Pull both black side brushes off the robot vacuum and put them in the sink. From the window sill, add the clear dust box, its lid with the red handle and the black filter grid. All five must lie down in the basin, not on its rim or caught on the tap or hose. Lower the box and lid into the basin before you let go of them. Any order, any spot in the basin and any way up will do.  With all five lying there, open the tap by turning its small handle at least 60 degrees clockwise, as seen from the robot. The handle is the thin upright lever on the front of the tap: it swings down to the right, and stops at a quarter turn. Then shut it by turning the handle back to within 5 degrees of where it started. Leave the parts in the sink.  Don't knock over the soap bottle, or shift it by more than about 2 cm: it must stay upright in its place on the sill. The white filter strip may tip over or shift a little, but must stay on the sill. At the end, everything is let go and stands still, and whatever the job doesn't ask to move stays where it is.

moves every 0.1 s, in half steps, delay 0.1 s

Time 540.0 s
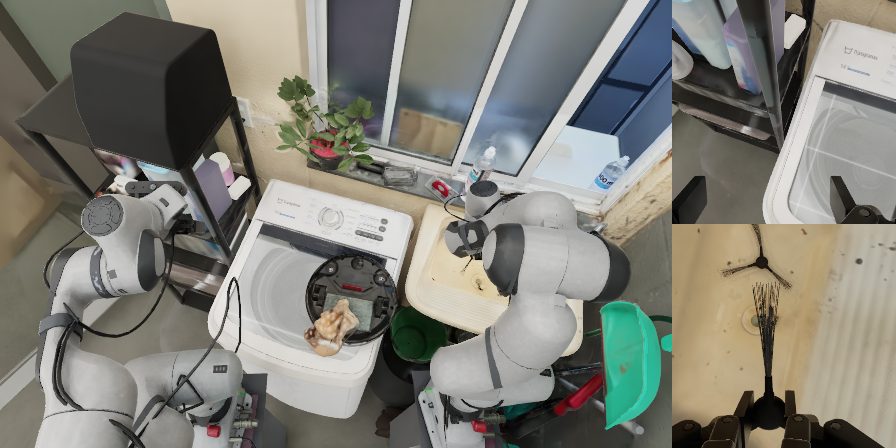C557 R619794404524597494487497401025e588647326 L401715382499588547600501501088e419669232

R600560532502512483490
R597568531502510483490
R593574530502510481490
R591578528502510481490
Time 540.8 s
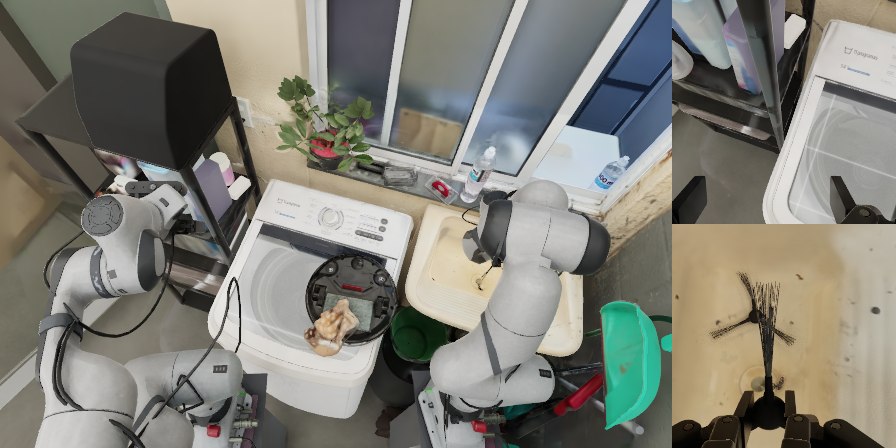C557 R642810405533594488475497403025e593658344 L401715382499588547600501501088e419669232

R580592525502508481490
R580592525501506479490
R578594525500504482490
R573596524500502484490
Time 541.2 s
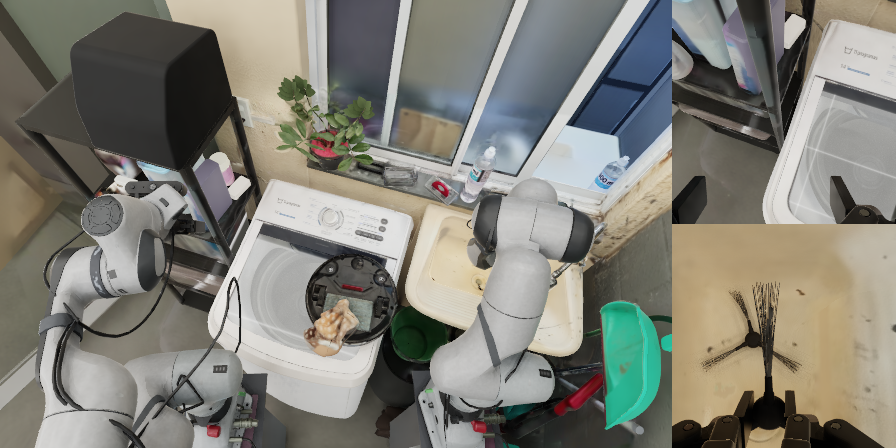C557 R652822404538591485469497405025e595668354 L401715382499588547600501501088e419669232

R571596524502500483490
R571600523503500487490
R569602521504498489490
R565598522504496491490
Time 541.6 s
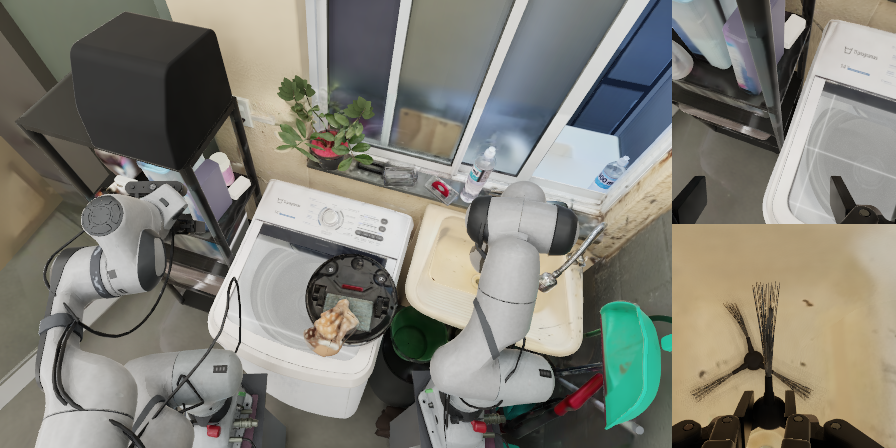C557 R660834404541590483466497406025e596679363 L401715382499588547600501501088e419669232

R552578521504496493490
R548568520504496493490
R542560521504496493490
R538554520505496495490
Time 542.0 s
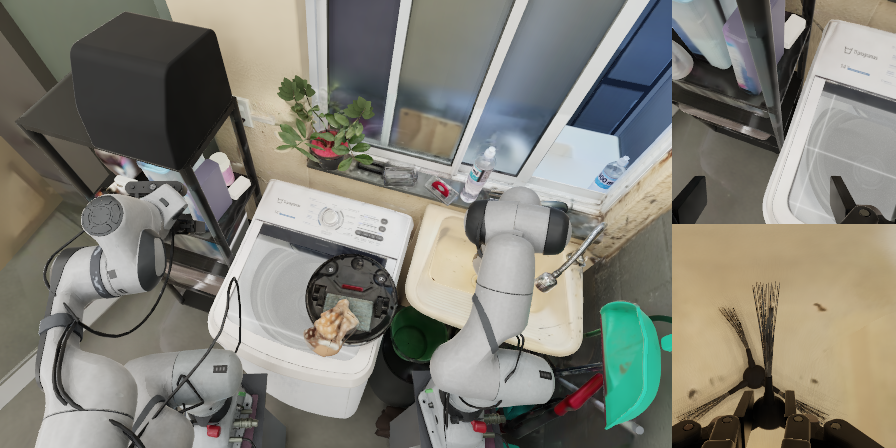C557 R666844404542589482466497406025e599688368 L401715382499588547600501501088e419669232

R533550519505496495490
R529546518505496495490
R524542517503496495490
R523538517503496495490
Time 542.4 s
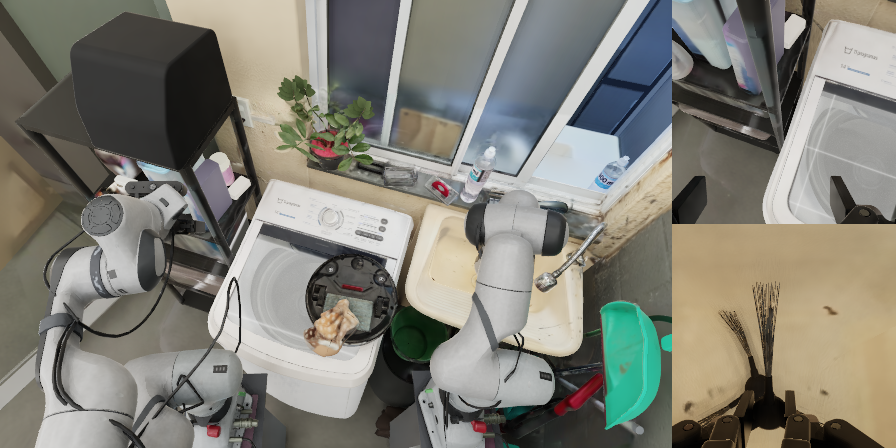C557 R669849404542589483466498406025e601693370 L401715382499588547600501501088e419669232

R523536517505496495490
R520536516505498497490
R520534514505498497490
R518530514
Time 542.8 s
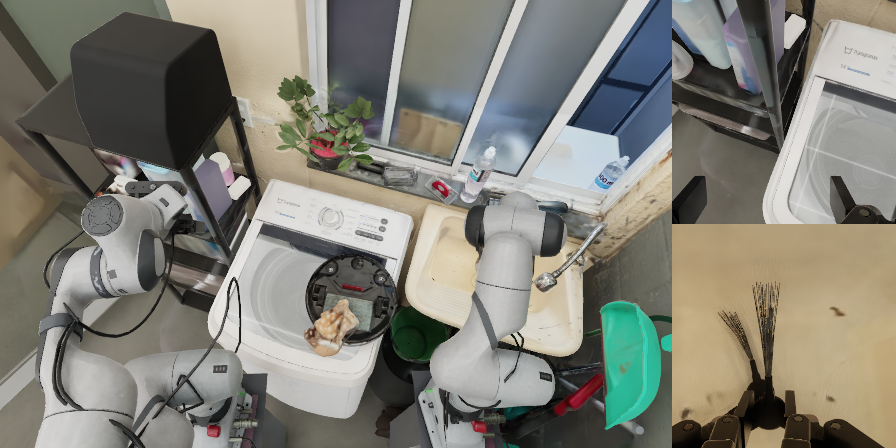C557 R671851404543589483467498406025e602696370 L401715382499588547600501501088e419669232

R514524515
R510522516
R508520515
R508518515
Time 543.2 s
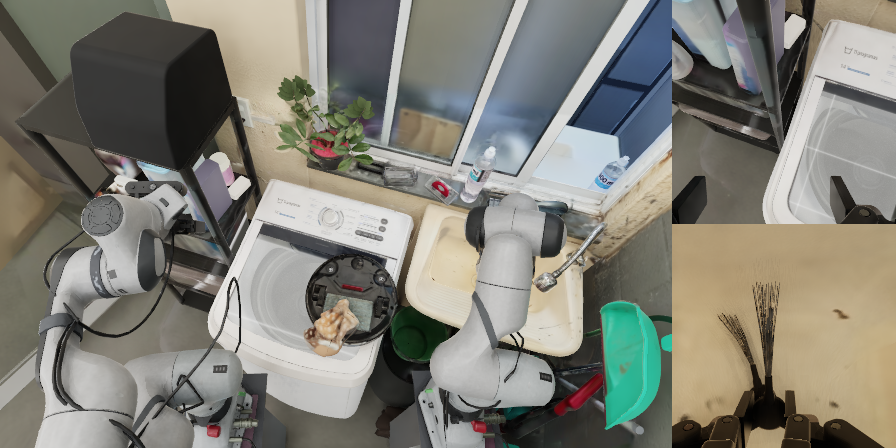C557 R672852404543589483467498406025e603698371 L401715382499588547600501501088e419669232

R507518513
R507516511
R508512506
R507506504
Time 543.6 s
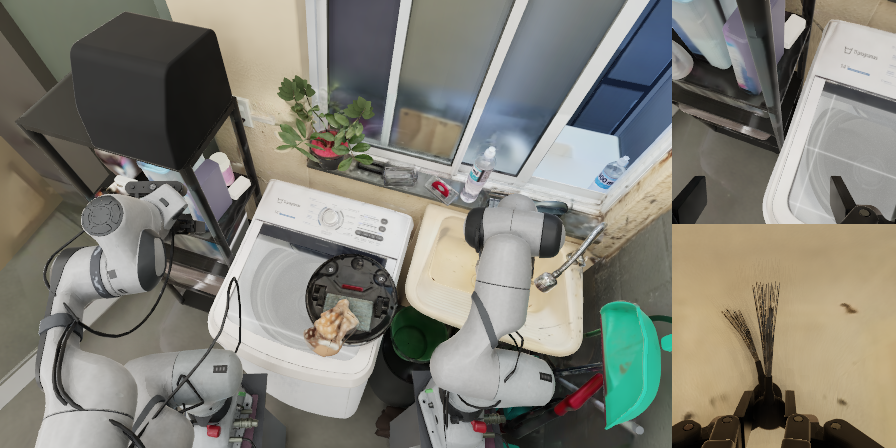C557 R672854405543589484467500406025e603700371 L401715382499588547600501501088e419669232

R505500503
R502496501
R500494500
R498494499
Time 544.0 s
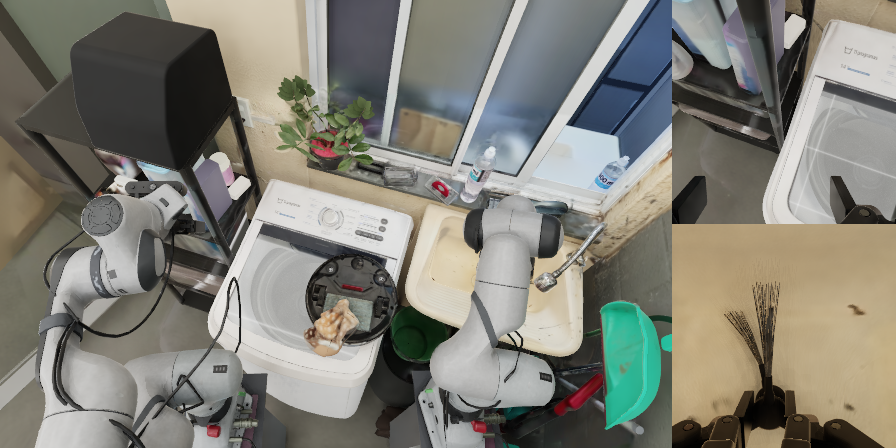C557 R673855406544589485467500405025e603701372 L401715382499588547600501501088e419669232

R498496499
R498496499
R498496499
R498496499
R497496497
R497496497
R497496497
R497496497
R497496497
R497496497
R497496495
R497496495
R497496497
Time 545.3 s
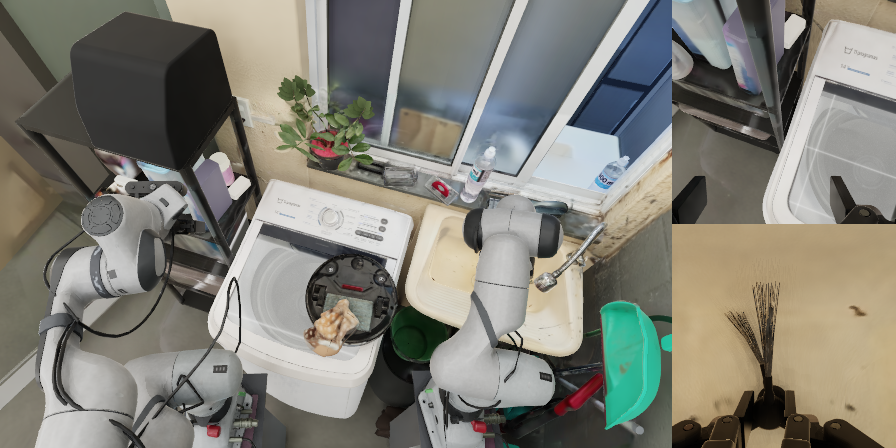C557 R673855406544588485468500405025e603701372 L401715382499588547600501501088e419669232

hold
hold
hold
hold
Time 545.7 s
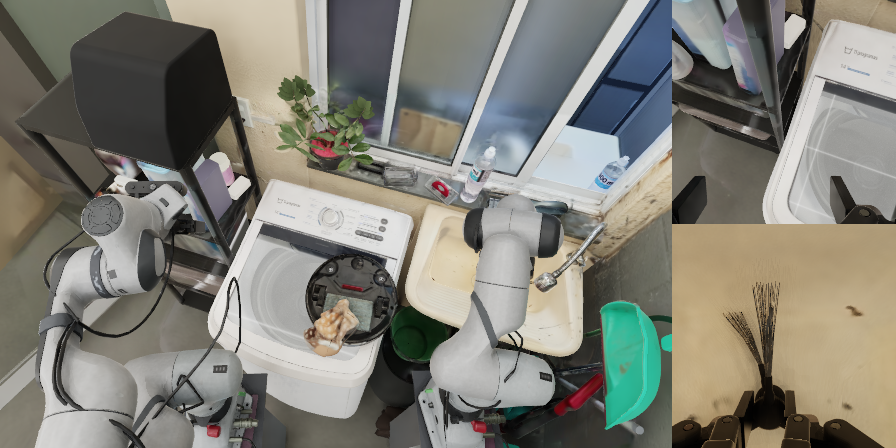C557 R673854406544588485467500405025e603700372 L401715382499588547600501501088e419669232

hold
hold
R500502500498500500517
R500502500498500500517
R500502500498500500517
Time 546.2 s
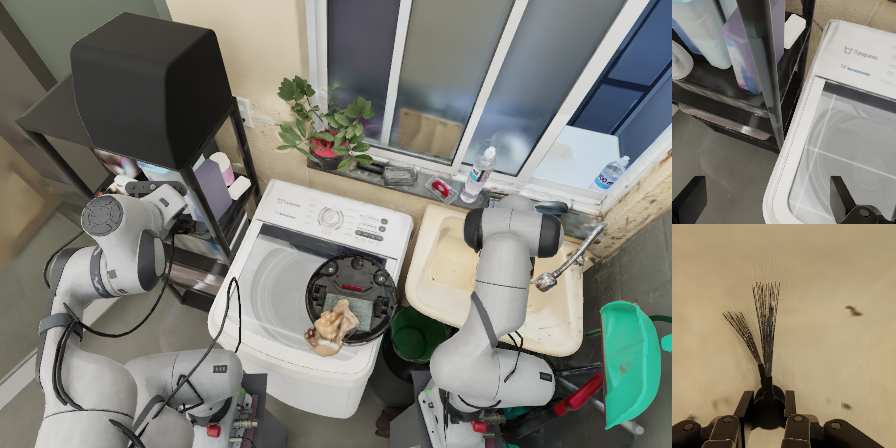C557 R673854406544588485467500405033e603700371 L401715382499588547600501501088e419669232

R500502500498500500510
hold
hold
hold
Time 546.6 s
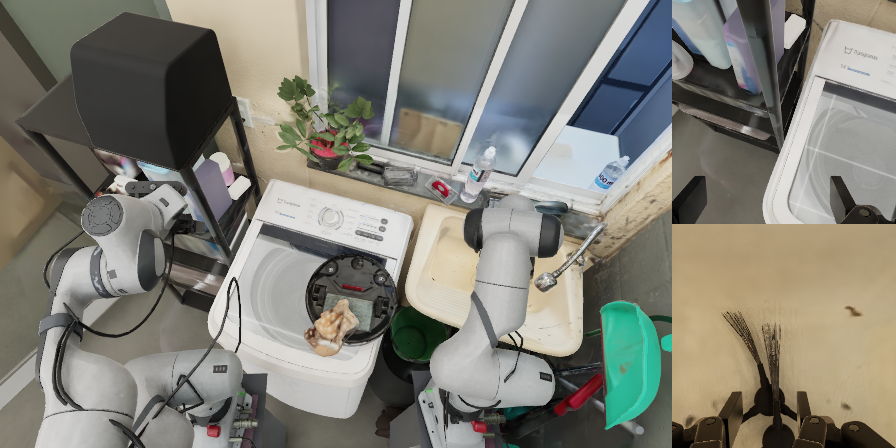C557 R673854406544588485467500405042e603700371 L401715382499588547600501501088e419669232

hold
hold
R501502504
R503500503
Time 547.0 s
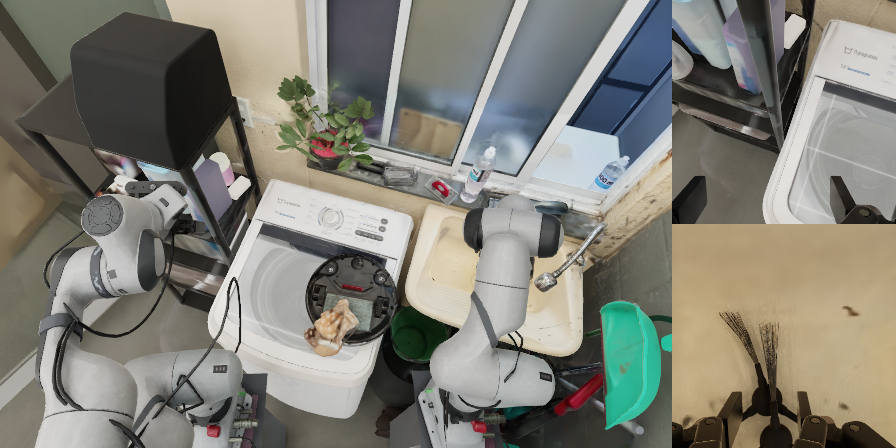C557 R673855405544588484467500406042e603700371 L401715382499588547600501501088e419669232

R493482504
R482462504
R458420504
R436384500
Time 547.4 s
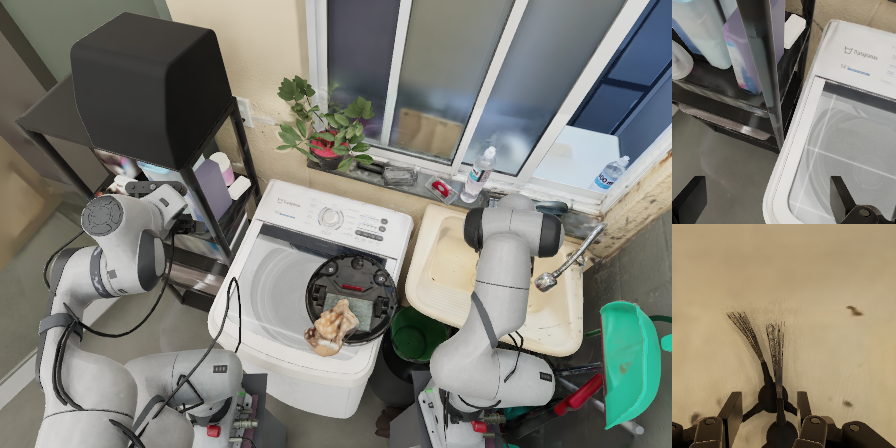C557 R672852407544588485467500405042e602698371 L401715382499588547600501501088e419669232

R415356495
R405342487499498504500
R425382478
R428390472500494508500
